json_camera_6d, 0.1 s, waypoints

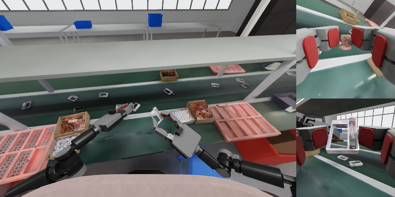R 54 109 613, -74 -59 32, 65 -53 54, 33. L -129 48 714, 47 -40 79, 83 -11 -55, 20. Base. Camera 751, 1 -68 -73
{"right": {"position": [0.054, 0.109, 0.613], "rotation": [0.149, -0.606, -0.781, 0.654, -0.532, 0.537], "gripper": 0.033}, "left": {"position": [-0.129, 0.048, 0.714], "rotation": [-0.306, -0.910, -0.279, 0.827, -0.109, -0.552], "gripper": 0.020}, "base": [0.000, 0.000, 0.000]}

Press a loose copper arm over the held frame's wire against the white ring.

{"right": {"position": [0.053, 0.110, 0.613], "rotation": [0.150, -0.607, -0.780, 0.651, -0.533, 0.541], "gripper": 0.024}, "left": {"position": [-0.125, 0.047, 0.710], "rotation": [-0.309, -0.912, -0.271, 0.815, -0.106, -0.569], "gripper": 0.020}, "base": [0.000, 0.000, 0.000]}
